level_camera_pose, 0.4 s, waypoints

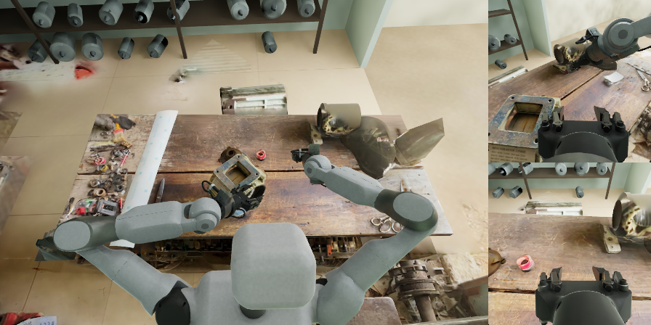R 240 1104 766, -5 70 71, 100 0 7, 60. L 22 953 489, 56 57 60, 72 1 -69, 62. Camera 1285, -2 84 55, 100 3 0
R560776442495570571600500507060 L505738372556557560572501431062

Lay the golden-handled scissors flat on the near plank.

R599780435512569571598501483060 L506738372556557559572500431062
